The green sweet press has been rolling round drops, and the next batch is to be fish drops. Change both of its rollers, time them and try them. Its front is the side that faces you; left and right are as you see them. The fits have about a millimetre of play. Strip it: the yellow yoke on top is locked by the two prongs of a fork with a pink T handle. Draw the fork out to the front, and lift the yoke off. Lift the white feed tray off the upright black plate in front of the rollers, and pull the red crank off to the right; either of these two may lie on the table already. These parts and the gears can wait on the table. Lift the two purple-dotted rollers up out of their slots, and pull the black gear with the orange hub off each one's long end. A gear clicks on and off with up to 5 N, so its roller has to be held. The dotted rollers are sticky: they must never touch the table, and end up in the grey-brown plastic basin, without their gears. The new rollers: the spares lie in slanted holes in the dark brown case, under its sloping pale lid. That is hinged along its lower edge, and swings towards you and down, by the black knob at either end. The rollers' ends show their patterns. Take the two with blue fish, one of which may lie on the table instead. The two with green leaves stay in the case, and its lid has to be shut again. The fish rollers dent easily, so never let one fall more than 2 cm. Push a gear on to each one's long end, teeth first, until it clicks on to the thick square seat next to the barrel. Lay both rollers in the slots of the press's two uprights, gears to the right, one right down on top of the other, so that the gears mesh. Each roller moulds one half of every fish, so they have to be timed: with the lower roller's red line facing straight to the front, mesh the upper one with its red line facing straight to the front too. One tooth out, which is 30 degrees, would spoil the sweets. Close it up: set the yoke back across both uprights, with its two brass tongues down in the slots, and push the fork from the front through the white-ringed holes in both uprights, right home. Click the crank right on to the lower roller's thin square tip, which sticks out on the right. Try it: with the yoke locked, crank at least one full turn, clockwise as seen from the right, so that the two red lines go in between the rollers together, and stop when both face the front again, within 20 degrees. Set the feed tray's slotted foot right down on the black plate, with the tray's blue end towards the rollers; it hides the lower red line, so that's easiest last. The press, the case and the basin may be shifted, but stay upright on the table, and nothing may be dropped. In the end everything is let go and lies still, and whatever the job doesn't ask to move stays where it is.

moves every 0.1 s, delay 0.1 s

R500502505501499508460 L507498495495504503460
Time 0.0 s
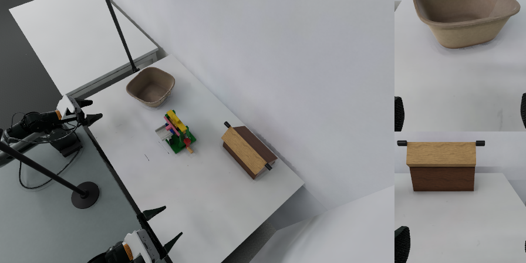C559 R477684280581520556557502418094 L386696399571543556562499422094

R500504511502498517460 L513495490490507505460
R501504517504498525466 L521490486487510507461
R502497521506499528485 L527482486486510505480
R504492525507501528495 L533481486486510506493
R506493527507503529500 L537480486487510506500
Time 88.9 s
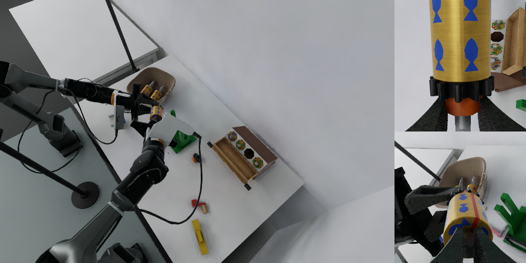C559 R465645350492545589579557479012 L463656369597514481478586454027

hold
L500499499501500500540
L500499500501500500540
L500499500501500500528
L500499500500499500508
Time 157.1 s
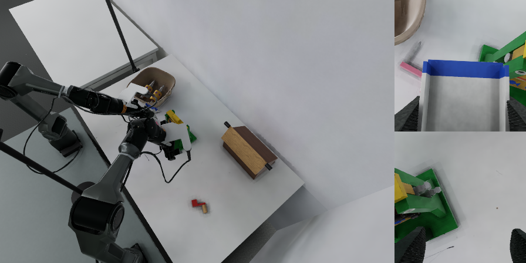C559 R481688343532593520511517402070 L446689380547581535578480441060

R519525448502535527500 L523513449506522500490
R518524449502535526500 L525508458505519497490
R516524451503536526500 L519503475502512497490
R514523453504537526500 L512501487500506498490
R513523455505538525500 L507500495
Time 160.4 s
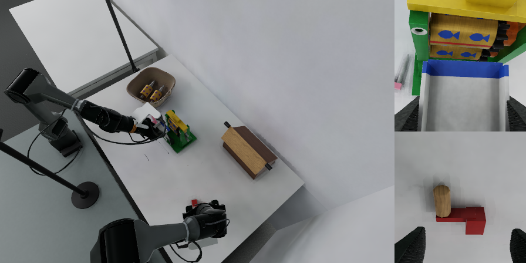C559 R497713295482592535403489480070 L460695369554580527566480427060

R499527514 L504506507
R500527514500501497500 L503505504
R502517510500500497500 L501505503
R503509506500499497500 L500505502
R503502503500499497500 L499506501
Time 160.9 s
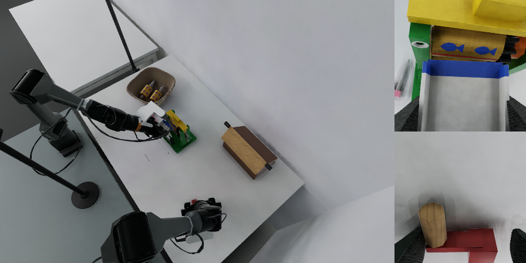C559 R496722299482592535402488481070 L461696370552580528567481428060

R503501502500499497500 L499507500
R503501501500499497500 L499508501
R503501501500499497500 L499508501
R502501501 L497508504
R502501500 L495507506
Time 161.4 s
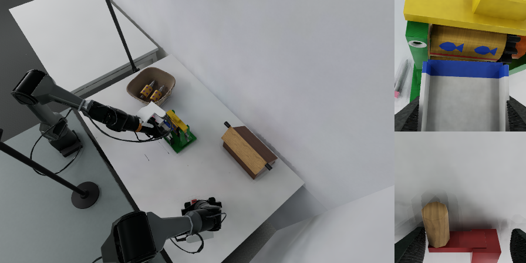C559 R496722299484592535402490481070 L462697370553580528567481428060

L493506506
L492505505
L494503504502500502490
L497500503503500503490
L498501501506499505490
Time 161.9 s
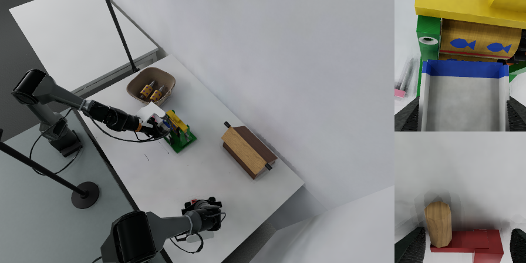C559 R497722299485592535402491480070 L460699372552581528567482428060

L499503500508499506490
L499506499508499508490
L499508499508500508490
L500508500508500508490
L500508500507500507490
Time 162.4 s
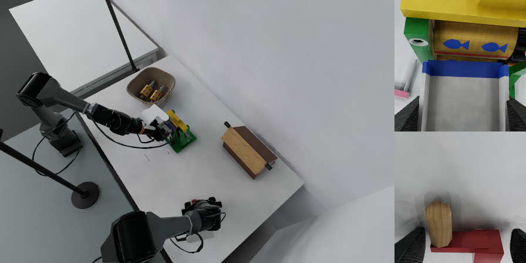C559 R497722299485592535402491480070 L461700371547582534568492427059

L499505500505499505490
L499502501503499503490
L498501502502499502490
L498500502
L497500502
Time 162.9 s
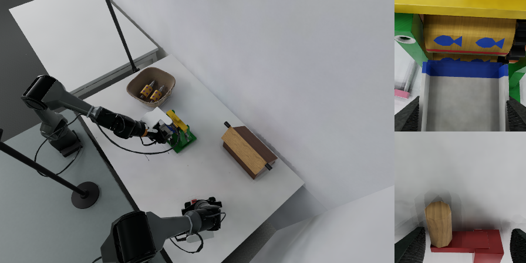C559 R497722299485592535402491480070 L462701370543582537568497427059

L497500502
L498500501
L498500501
L498500501
hold
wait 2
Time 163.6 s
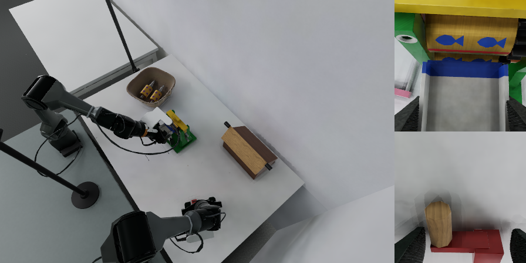C559 R497722299485592535402491480070 L462701371542582538568498427059

hold
R500500500500500500471 L500504501
R500500500500500500471 L500508501
R499499500500499501484 L500511501
R499499501500499501491 L500514501
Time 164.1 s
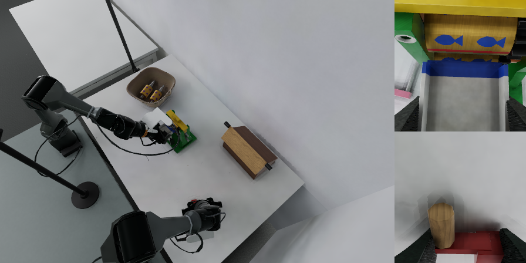C559 R497723299485593535402492481051 L462702371542582538568499427059

R499486501500499501491 L499512501
R499472501500499501491 L499509501
R500465506500498500490 L499505502
R502462513501496499490 L499504501
R501472524501492499490 L499505502499500500524
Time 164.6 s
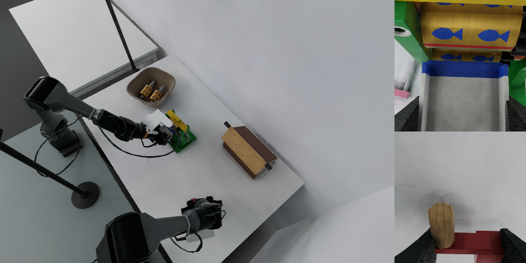C559 R497717300484593534403490479051 L462704371542582539568499427059

R500480533502490500490 L499505502499500500524
R501485551502485498490 L499504501499500500516
R500488565502482498490 L500502500
R500488577503480495490
R500487582505481493490
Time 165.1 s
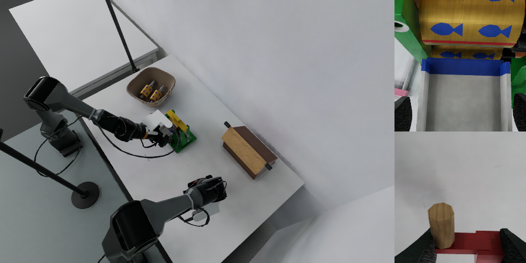C559 R497711322479593531410493458051 L462705370543582538568499427082

R501485582506483491490 L493489495
R501484581507485490490 L487478490
R502483568507488490490 L478469484499501501500
R503482557508491491490 L471465480498502502500
R504481534506496493490 L458482483495506505500
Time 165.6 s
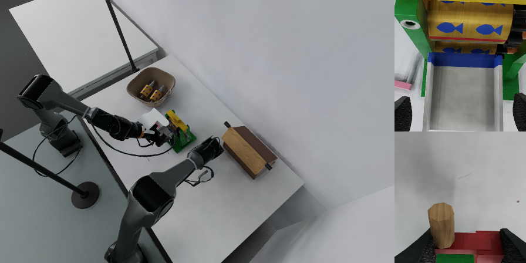C559 R497712350480593531421504439051 L459699368544582537568497427082

R505481518505499495490 L448499489493509508500
R505480508504500497490 L447524510496506515500
R506480506504501497490 L452540528498502520500
R506480505505501497490 L461547546500498522500
R506479505505501496490 L466547555500495522500
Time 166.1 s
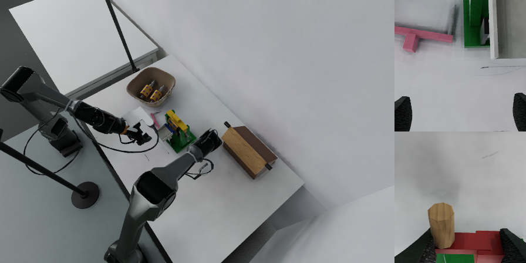C559 R497712355481593531423505437051 L437704375527591533564508424082

R500482512505501497490 L480534551499500510460
R493486518504501497490 L491521545496504499460
R493492515503500498490 L504503526496509488473
R494495510 L512488511496511482493
R498497506 L512488499497508486500
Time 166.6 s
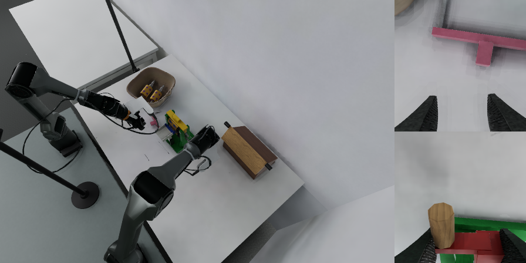C559 R495709359483593533422508437051 L433712393525592531562509422042

R502497504 L509493496498505492500
R502497504 L506498496498502497500
R502497503 L504500497
R501498503 L504500496
R501498503 L504500496
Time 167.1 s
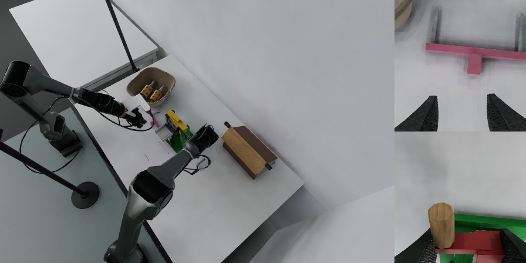C559 R495708359483593534423509437051 L435709393534590528558503419041

R501498502 L504500496
R501499502 L503500497
R500499501 L502500498
hold
hold
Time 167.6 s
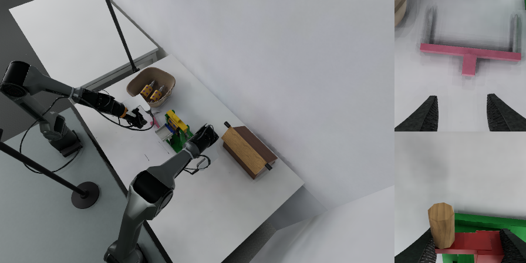C559 R495708360484592535423510437051 L435709392535590527558501419041

hold
L508509503500506499500
L516517505500512498500
L518524507501512498500
L516527507501510499500
L514526506500505499500
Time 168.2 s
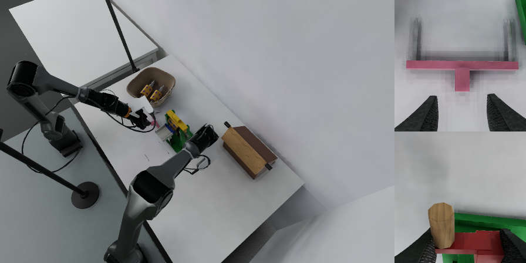C559 R495708360484592535423510437051 L440716393540589522549500413041

L512525506
L509516504
L506506503
L505499502
L503498502
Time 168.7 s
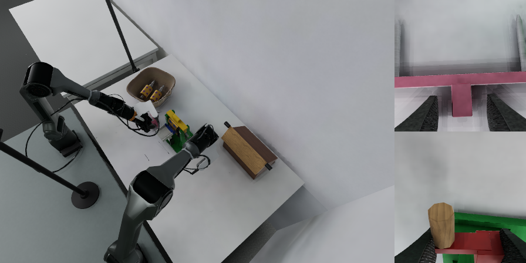C559 R495708360484592535423510437051 L443722395540589521546501411041

L503499501
L503499501
L502499501
L501499501
hold
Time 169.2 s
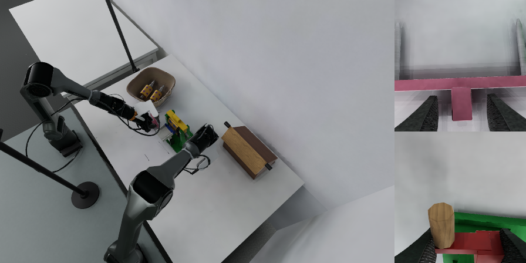C559 R495708360484592535423510437051 L443722395541589521546500411041

hold
hold
L500499500500500500466
L500499500500500500466
L500500500500500500480
L500500500500500500494
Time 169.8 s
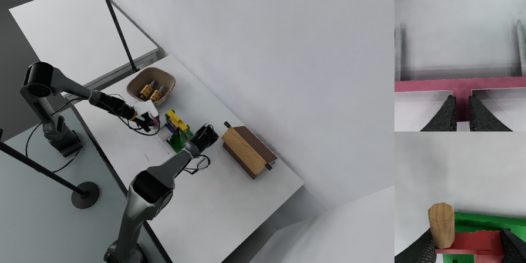C559 R495708360484592535423510437051 L443722395541589521547500411013

L500500500500500500494
L500500500500500500494
L495489494
L489479488
L482471484499498500490
L477471480498497500490
L474479483494493498490
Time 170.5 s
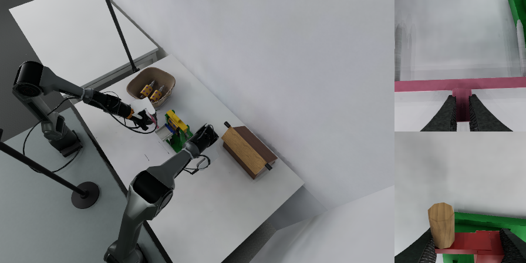C559 R495708360484592535423510437051 L441713392543588522549498413013

L475486487491490496490
L477491490487486493490
L479492492485483491490
L488482485481480487490
L497471478478477484490
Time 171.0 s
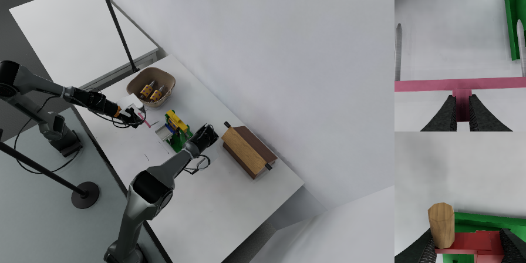C559 R495708360484592535423510437051 L432707388548586516563479425013

L512466466484486489490
L523466457492495497490
L530473456504503506490
L532479459512507510490
L530492463520508512490
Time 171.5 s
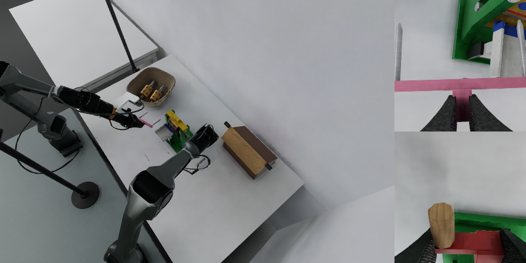C559 R495708360484592535423510437051 L442692371552584513568468434013

L529500465526508512490
L524506471526506510490
L519508477525504507490
L510506491518502504490
L503502501512500502490
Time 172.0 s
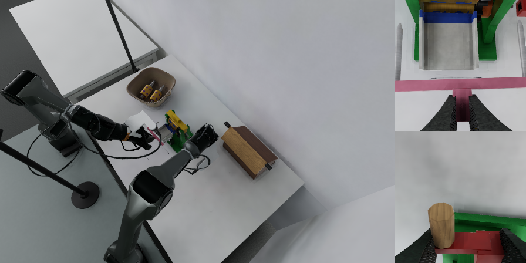C559 R495708360484592535423510437051 L452694356545584530562495422013

L499498507508499501490
L497496509507499501490
L497496509507499501490
L497496508506500501490
L505497513505500501490
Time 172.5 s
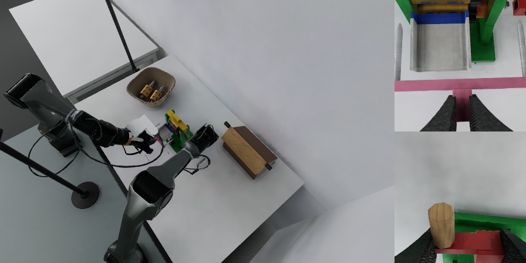C559 R495708360484592535423510437051 L452694357545583534562498422014

L514498517503500501490
L513499514
L507499510
L502500504
hold
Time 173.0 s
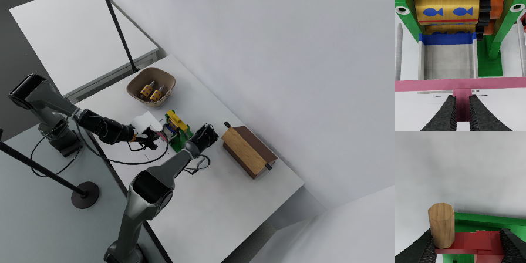C559 R495708360484592535423510437051 L456693361544582536563500422014

hold
L502500502
L504500503
L505500505
L504500505
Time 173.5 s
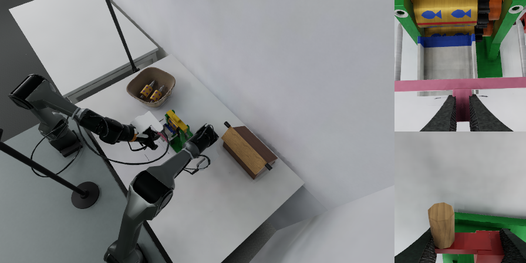C559 R495708360484592535423510437051 L456693362544582536562501422014

L504500504
L504500504
L504500503
L504500503
L504500502
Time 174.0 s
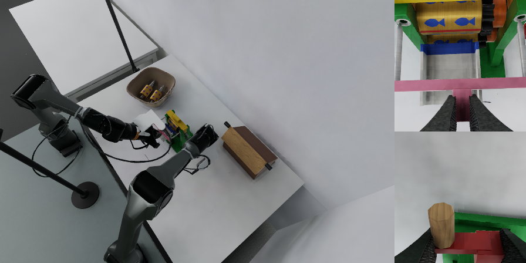C559 R495708360484592535423510437051 L457693363544582537563502422014

L504500503
L503500502
L503499501
L502499501
L502499501
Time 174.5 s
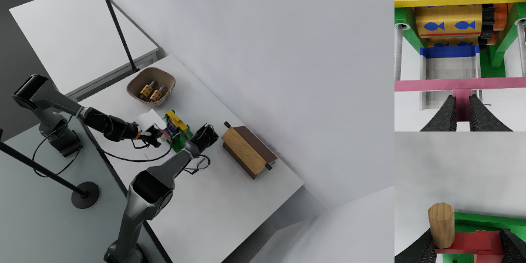C559 R495708360484592535423510437051 L458694364543582537563502422014

hold
hold
hold
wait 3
L503499503
L507499506
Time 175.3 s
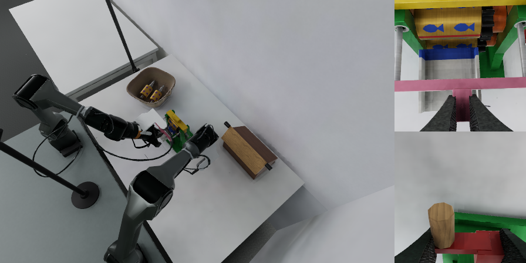C559 R495708360484592535423510437051 L459694364544582536563501422014

L510500509
L512500510
L508500507
L504500504
L501500501501500501518
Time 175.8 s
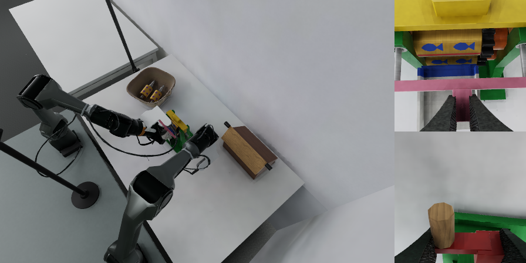C559 R495708360484592535423510437051 L462694367544582536563501422014

L500500500501500501518
L499500500501500500513
hold
L498501500
L498501501
L501504503
L505506504499499500500
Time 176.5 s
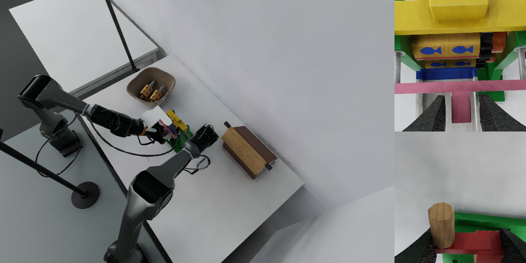C559 R495708360484592535423510437051 L463693367544582536562501422030

L510506508
L515503511
L520499511
L521498511
L516498506
